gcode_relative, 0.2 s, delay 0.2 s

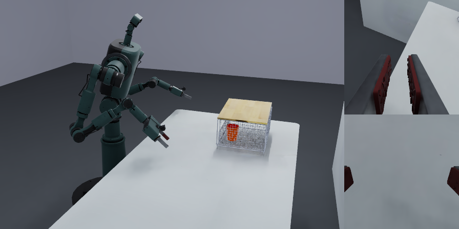R 418 -417 96, 69 -1 -73, -1 -100 0, 86. L 550 330 101, 90 -7 -43, 2 -98 22, 14. Base. Camera 499 -2085 855, -3 94 -34, 100 3 0

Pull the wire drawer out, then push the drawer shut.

T2 G91 G1 X23.9 Y-41.3 Z5.4 A1.5 B-1.3 C-2.7 S10.5
